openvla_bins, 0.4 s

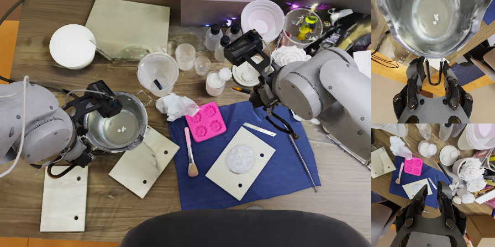R 155 -67 876, -20 -2 98, 80 -58 15, 23. L -205 51 835, 7 21 97, 66 72 -20, 41. Camera 992, 0 -25 -97

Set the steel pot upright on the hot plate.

128 128 128 128 128 128 50 106 105 134 130 141 178 0
